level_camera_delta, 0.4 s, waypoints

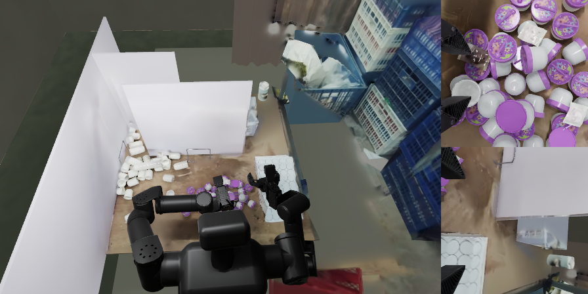R 213 1193 599, -15 57 81, 98 0 19, 108. L 16 1311 426, 0 100 7, 97 -2 26, 59. Camera 1417, 0 85 53, 100 0 0

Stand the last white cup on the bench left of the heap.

L529497499498497501501
